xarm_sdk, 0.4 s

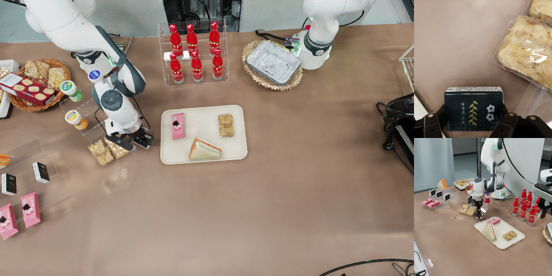R 419 242 28, -1 0 -100, -50 -87 0, 70. Camera 842 548 1054, -37 -2 -93, 5 100 -4
arm.set_servo_cartesian([418.7, 241.5, 27.9, 179.9, 0.3, -30.1])
arm.set_gripper_position(675)

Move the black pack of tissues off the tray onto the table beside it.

arm.set_servo_cartesian([420.0, 242.5, 13.3, 180.0, 0.3, -30.1])
arm.set_gripper_position(291)
